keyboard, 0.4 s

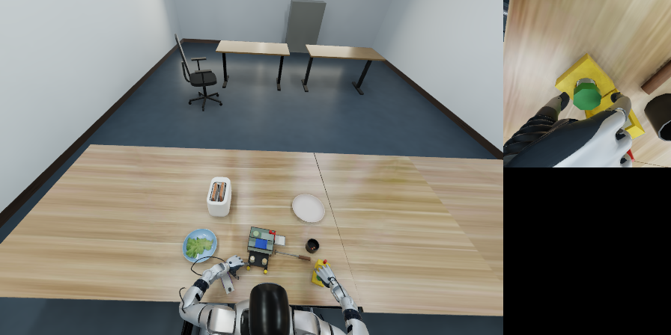R 397 1095 248, 15 98 15, -43 -7 90, 50, tips 10 68 137, 11 133 135, -5 80 89, -20 82 88, -33 86 82. L -17 1129 277, 36 88 -31, 67 -1 74, 69, tips -11 60 136, -14 146 129, 7 81 87, 20 83 85, 34 87 79. Camera 1147, 2 74 68, 100 -3 0

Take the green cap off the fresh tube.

R> a1 f2 s1 x38 thumb -3 7 -2 index -3 -10 0 L> z3
